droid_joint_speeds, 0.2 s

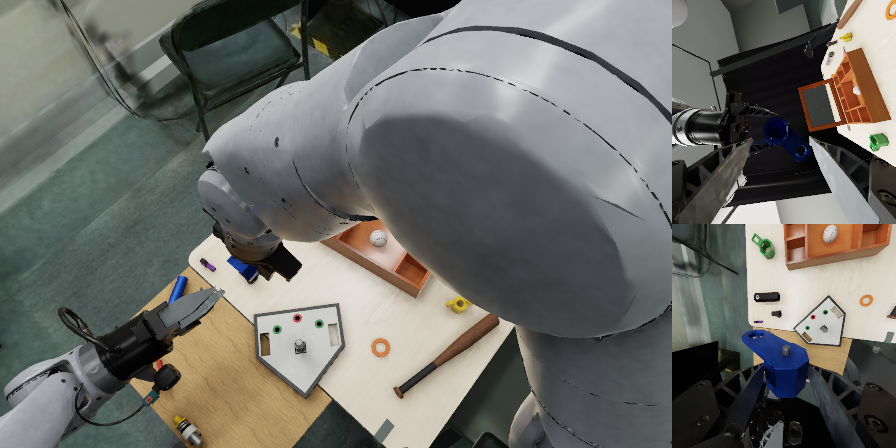R joints 62 -101 -74 -113 -90 7 -25, 382 -39 305, 18 14 -97, -90 -39 -22, 42. L joints 44 -36 -5 -85 66 -25 57, 375 24 283, 10 -98 14, 29 -11 -95, 66. Camera 91 -19 902, 41 -23 -88, -48 -88 0

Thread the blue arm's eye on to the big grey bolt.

[-0.14, 0.16, 0.18, 0.04, -0.11, -0.27, 0.04, 1.00, 0.00, 0.00, 0.00, 0.00, 0.00, 0.00, 0.00, 0.14]
